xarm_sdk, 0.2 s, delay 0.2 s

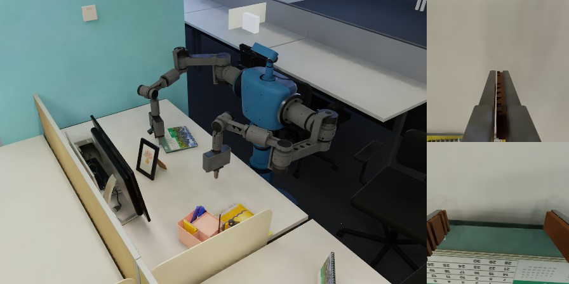R 454 -385 41, 0 0 -100, -14 -99 0, 68. L 392 111 82, 0 -4 -100, -100 -3 0, 0. Camera 1211 1300 1269, -46 -68 -56, -83 56 0
right.set_servo_cartesian([454.0, -385.5, 41.3, 180.0, 0.1, -8.2])
right.set_gripper_position(844)
left.set_servo_cartesian([391.7, 110.9, 81.7, -179.8, -2.2, -88.4])
left.set_gripper_position(0)

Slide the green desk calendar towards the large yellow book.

right.set_servo_cartesian([408.1, -434.1, 66.1, 180.5, 0.5, 20.1])
right.set_gripper_position(850)
left.set_servo_cartesian([391.7, 111.0, 81.7, -179.9, -2.2, -88.4])
